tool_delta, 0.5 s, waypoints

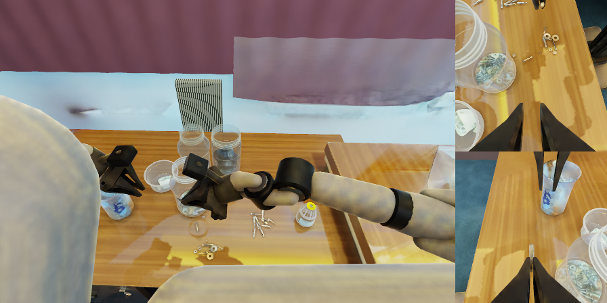R -95 445 279, -86 50 4, 5 1 100, 3. L -214 446 309, 65 76 -10, -18 3 -98, 15. Base. Camera 628, 0 71 70, 100 0 0

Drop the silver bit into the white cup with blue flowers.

R500500501500500501497 L573516523509538488501 B499501500
